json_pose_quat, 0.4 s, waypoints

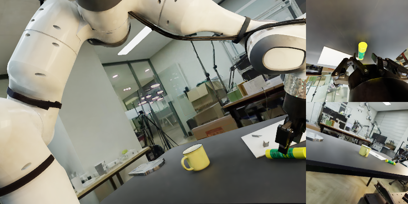R 524 -282 43, 20 57 -79, -94 35 2, 64. Camera -86 -463 286, 72 69 7, 64 -63 -44
{"arm": {"position": [0.524, -0.282, 0.043], "rotation": [0.259, -0.538, 0.779, 0.190], "gripper": 0.064}}

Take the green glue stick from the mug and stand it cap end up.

{"arm": {"position": [0.532, -0.270, 0.013], "rotation": [0.276, -0.539, 0.770, 0.200]}}
